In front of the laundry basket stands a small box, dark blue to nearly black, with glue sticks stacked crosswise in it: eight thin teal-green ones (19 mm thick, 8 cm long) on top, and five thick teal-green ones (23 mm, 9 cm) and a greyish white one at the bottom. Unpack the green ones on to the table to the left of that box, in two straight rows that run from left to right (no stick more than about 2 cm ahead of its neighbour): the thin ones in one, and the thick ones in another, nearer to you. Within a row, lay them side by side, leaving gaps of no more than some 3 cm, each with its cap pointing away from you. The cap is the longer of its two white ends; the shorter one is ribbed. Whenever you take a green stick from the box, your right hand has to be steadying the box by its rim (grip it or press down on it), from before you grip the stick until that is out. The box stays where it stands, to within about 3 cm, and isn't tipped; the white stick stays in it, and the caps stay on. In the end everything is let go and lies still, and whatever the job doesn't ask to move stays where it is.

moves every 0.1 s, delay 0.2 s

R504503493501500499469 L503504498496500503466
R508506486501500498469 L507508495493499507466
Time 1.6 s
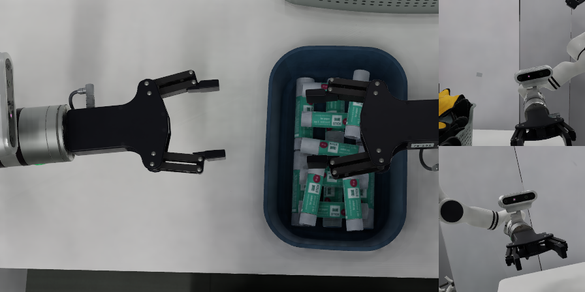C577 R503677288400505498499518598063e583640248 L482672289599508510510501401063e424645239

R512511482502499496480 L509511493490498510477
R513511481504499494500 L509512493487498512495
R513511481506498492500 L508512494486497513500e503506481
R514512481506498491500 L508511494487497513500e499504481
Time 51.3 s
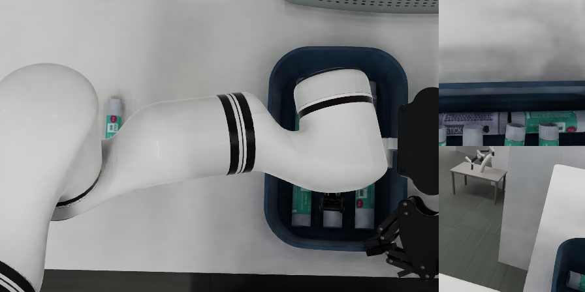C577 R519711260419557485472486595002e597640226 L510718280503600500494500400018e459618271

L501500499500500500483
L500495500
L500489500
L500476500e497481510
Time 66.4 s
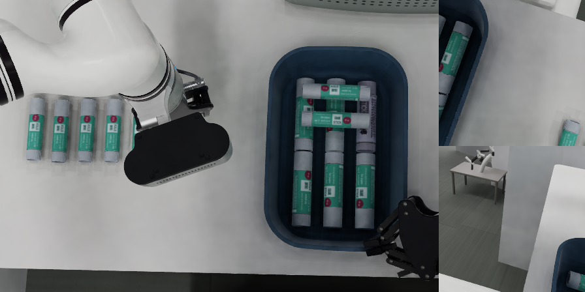C577 R519711260419557485472486595002e597640226 L468708297503600499407503463028e422608274

L525493501500482498500e514508502
L525495501499481498500
L525496501499481499500
L526497501499481499500
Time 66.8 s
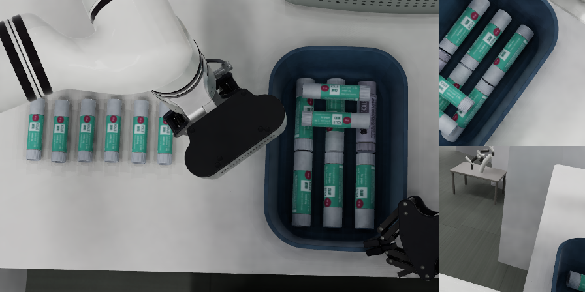C577 R519711260419557485472486595002e597640226 L478705297506600500421505438028e427610275

L526499501499482498500
L525500502500482498500
L526502502499481498500
L527502502499481498500
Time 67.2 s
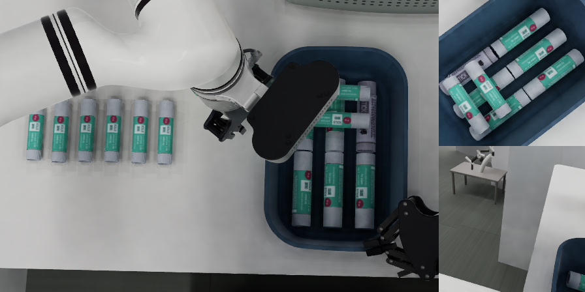C577 R519711260419557485472486595002e597640226 L490705297508600500446505416028e436611276

L526503502499481498500
L527503501499482498500
L525504501499483498500
L522504501499486498500e516509496
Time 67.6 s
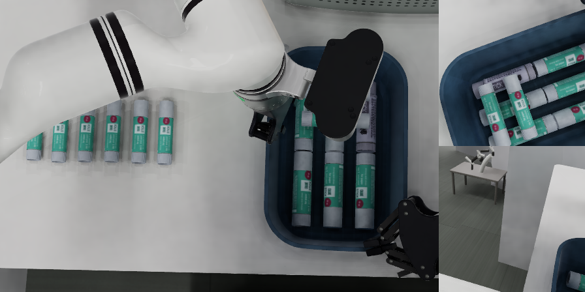C577 R519711260419557485472486595002e597640226 L500706298510599501472504404028e443614276

L516503501499488498500
L512503500499490499500
L510504500499492499500
L509503500499494499500
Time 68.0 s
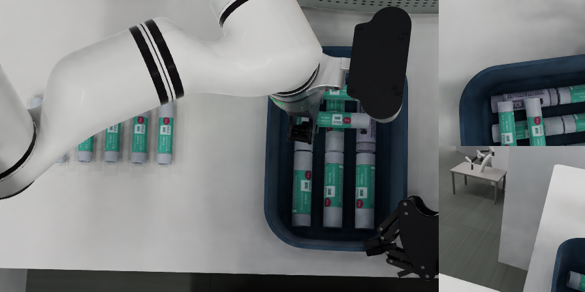C577 R519711260419557485472486595002e597640226 L506708298512599502488503401028e449616275

L507502500500495499500
L506501501500496499500
L505503500
L504504501
